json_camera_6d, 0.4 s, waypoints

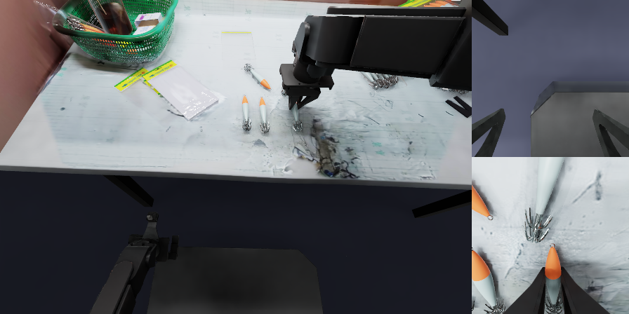R 143 -128 511, -3 48 88, 100 -1 4, 16. L -248 279 692, -1 15 99, 100 3 0, 99. Base. Camera 400, 2 -48 -88
{"right": {"position": [0.143, -0.128, 0.511], "rotation": [-0.029, -0.878, 0.478, 0.999, -0.010, 0.042], "gripper": 0.016}, "left": {"position": [-0.248, 0.279, 0.692], "rotation": [0.030, -0.988, 0.149, 1.000, 0.031, 0.003], "gripper": 0.099}, "base": [0.000, 0.000, 0.000]}

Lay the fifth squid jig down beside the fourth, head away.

{"right": {"position": [0.148, -0.129, 0.503], "rotation": [-0.013, -0.865, 0.501, 1.000, 0.002, 0.030], "gripper": 0.030}, "left": {"position": [-0.248, 0.279, 0.692], "rotation": [0.030, -0.988, 0.149, 1.000, 0.031, 0.004], "gripper": 0.099}, "base": [0.000, 0.000, 0.000]}
